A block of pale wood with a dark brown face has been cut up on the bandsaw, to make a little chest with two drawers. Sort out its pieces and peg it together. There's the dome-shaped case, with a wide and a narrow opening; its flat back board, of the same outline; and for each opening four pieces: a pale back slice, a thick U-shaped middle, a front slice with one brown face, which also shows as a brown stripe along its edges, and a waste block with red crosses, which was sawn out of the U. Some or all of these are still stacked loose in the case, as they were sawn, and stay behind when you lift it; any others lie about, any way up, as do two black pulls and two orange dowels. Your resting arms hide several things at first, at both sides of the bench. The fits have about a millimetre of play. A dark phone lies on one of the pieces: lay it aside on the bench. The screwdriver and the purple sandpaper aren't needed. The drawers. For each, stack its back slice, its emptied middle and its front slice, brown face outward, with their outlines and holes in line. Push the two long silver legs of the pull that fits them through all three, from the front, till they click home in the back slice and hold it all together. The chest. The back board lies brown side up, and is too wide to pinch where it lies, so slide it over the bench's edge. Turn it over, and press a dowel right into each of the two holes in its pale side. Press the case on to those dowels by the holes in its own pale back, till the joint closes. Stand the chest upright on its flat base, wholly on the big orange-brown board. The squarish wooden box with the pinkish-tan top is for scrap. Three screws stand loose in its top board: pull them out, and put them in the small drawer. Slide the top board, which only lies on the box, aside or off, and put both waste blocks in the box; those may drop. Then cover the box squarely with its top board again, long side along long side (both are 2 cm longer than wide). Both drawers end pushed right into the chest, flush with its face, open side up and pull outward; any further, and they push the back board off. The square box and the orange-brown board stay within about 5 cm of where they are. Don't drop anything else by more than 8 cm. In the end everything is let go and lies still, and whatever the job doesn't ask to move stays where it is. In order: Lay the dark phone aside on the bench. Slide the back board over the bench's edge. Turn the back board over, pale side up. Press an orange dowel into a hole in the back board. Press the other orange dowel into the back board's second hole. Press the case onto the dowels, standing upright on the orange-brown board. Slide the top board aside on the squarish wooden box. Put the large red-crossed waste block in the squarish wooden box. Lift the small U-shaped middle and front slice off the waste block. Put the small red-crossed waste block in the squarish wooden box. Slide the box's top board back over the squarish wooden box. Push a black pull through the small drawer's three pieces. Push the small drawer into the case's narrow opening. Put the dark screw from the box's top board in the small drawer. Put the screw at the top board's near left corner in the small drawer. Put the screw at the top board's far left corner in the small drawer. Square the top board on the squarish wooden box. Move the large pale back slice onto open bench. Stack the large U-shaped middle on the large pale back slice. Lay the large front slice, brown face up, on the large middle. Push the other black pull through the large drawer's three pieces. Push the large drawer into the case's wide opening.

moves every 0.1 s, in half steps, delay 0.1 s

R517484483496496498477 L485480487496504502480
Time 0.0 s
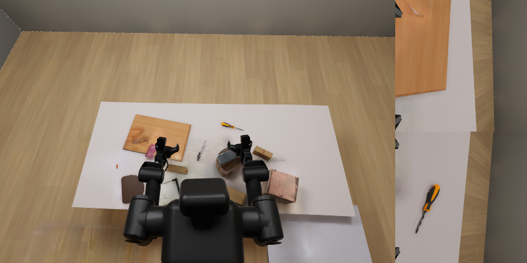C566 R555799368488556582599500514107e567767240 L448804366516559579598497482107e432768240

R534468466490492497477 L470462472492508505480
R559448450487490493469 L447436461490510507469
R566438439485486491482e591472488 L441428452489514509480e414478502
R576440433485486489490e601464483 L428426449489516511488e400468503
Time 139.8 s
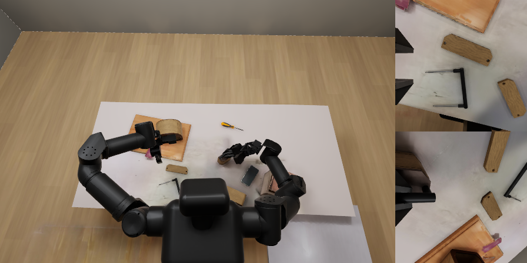C566 R536817348429570504453448572014e599747278 L437793333507594466520465409034e389694303

R502514494
R503516492
R503516492
R503516492
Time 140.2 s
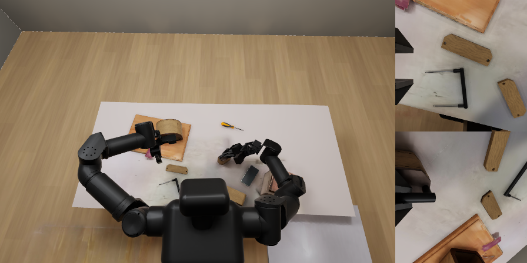C566 R536817349428570505454448571014e599747278 L437793333507594466520465409034e389694303

R505516490
R505516490
R505516490
R505516490
R505516490
R505516490
R505486490
R505456490
R463462492502516500490
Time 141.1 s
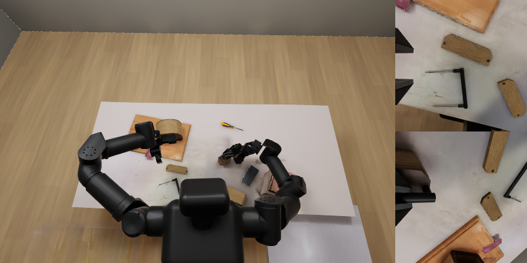C566 R536815348430571503453450572014e599748277 L437793333507594466520465409034e389694303

R421486493504532500490
R388500473502534502490
R380496476502538504490
R374494476502540504490
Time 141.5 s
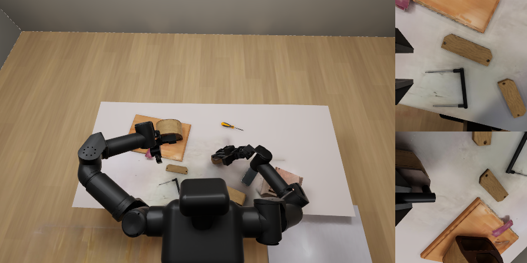C566 R522813348434572522470448580014e599752266 L437793333507594466520465409034e389694303

R376496476502540504490
R376494476502540506490
R380496476500538506490
R418516479498522506490
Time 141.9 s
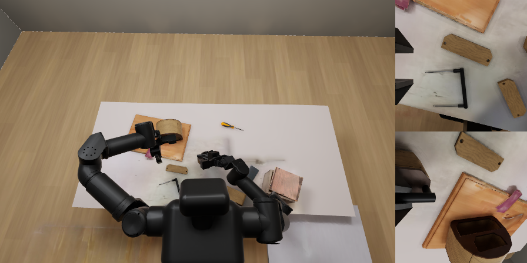C566 R499813346444571543497446584014e585762256 L437793333507594466520465409034e389694303

R455534485498508504490
R494532496
R494510494
R500506494
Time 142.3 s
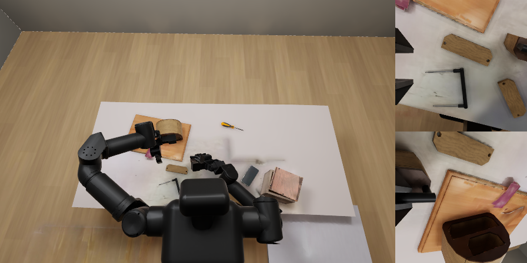C566 R491817344446570547504446584014e575766253 L437793333507594466520465409034e389694303

R500506494
R500504496
R500504496
R500504494
R500504494
R500504496
R500504496
R500504494
R500504494
R500504496
R500504496
R500504494
R500504494
R500504496
R500504496
R500504494
R500504494
R500504496
R500504496
R500504494
R500504494
R500504496
R500504496500500500516
R500504494500500500516
R500504494498500500513
hold
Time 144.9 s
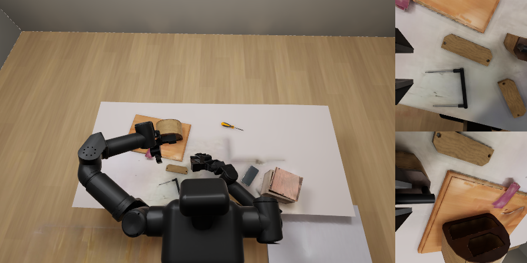C566 R491817344446569548504446584025e575766253 L437793333507594466520465409034e389694303

hold
R500502498
R500502498
R511488487 L528508506500504500500
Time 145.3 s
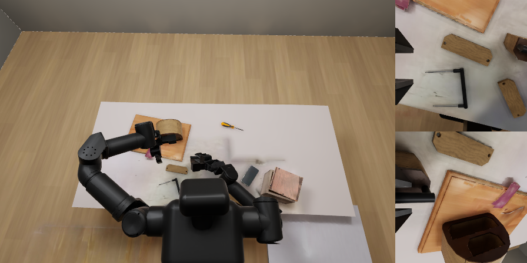C566 R490817344446569548504446584028e576766253 L437793333507594466520465409034e390694304

R523476478 L557516512500508500500
R532464476 L587522518500512498500
R536458474 L600528521500514500500
R558470468498498494500 L608530523500516500500
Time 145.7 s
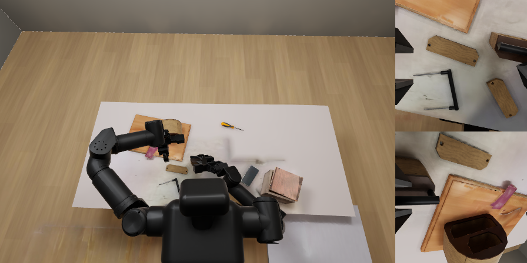C566 R495812339446570547504447585028e581764249 L450796336505594466514466407034e399696311

R580486465495494488500 L610530521500514500500
R598492461493494484500 L608530523500514500500
R603490457491492483500 L608532523498514500500
R605490455491492483500 L604530523498514498500
